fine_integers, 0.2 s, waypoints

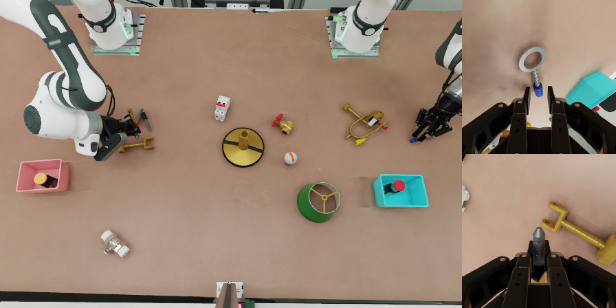R 472 -341 93, -29 42 -86, 44 -74 -51, 15. L 445 704 23, 55 -44 -71, 83 21 51, 29. Camera 889 6 1027, -34 -1 -94, -1 100 0
47223,-34065,9322,-25265,-7012,2357,1501,44534,70450,2287,16012,17313,683,2853

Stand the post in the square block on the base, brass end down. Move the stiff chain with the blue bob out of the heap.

47473,-26398,14406,-23097,-8845,1117,8,43869,70657,2604,16050,17358,584,2905
